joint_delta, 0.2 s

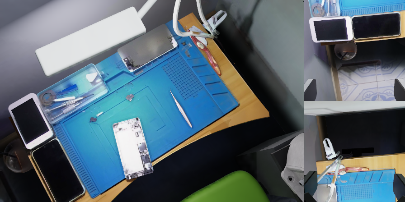R joints 0 -42 0 -153 0 113 45, 333 -314 321, 3 0 -100, -100 1 -3, 85. L joints 0 -41 -1 -153 0 112 45, 328 308 313, -1 2 -100, -100 2 1, 85. Camera 142 64 859, 19 -10 -98, -45 -89 0

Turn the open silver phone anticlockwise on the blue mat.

R516497506484505513490500
